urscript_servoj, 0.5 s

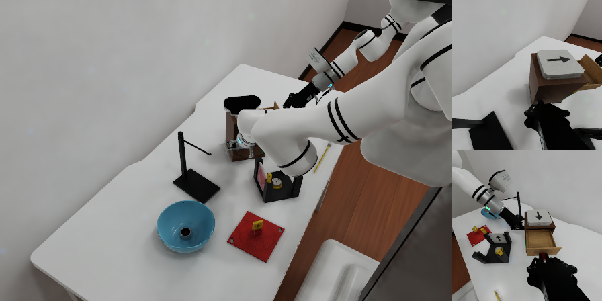R joints 15 71 28 90 -4 2 -122, 347 -186 133, 51 50 -70, 70 -71 0, 12. L joints -46 -111 142 58 -48 -27 -5, 420 -22 74, 40 -46 -79, -76 -65 -1, 4. Camera 53 686 799, 37 -63 -68, -85 -52 1
servoj([0.2615, 1.2384, 0.4969, 1.5695, -0.0643, 0.0309, -2.1232]) # right
rq_move(206) # right
servoj([-0.8080, -1.9440, 2.4781, 1.0059, -0.8293, -0.4655, -0.0801]) # left
rq_move(238) # left

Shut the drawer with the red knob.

servoj([0.0246, 1.3673, 0.6135, 1.8032, -0.1453, -0.3156, -2.1457]) # right
rq_move(255) # right
servoj([-0.9195, -1.9879, 2.5178, 0.8893, -0.9153, -0.4172, -0.0871]) # left
rq_move(241) # left
